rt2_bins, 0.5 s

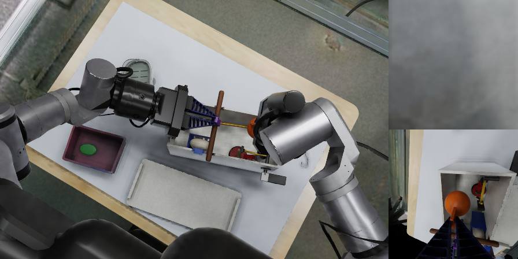R 395 18 190, 19 15 -97, -91 -34 -23, 10. L 358 113 167, 31 -88 -35, 94 34 -1, 13. Camera 149 44 1125, 17 10 -98, 50 -86 0

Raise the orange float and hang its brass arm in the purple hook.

0 128 128 128 128 128 128 255 132 130 128 128 128 128 255
